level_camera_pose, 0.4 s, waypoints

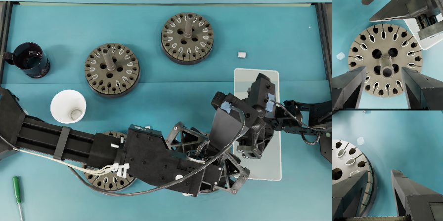R 132 721 177, -79 60 11, 26 17 95, 24. L 96 643 103, 27 91 31, 80 -3 -60, 37. Camera 797, 1 96 28, 100 -1 0
R533680294421560511526517595024 L524661276527591531580497440037

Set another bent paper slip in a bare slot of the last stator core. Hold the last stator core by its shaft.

R541679314437575521556526578025 L511636290543589516554489417038
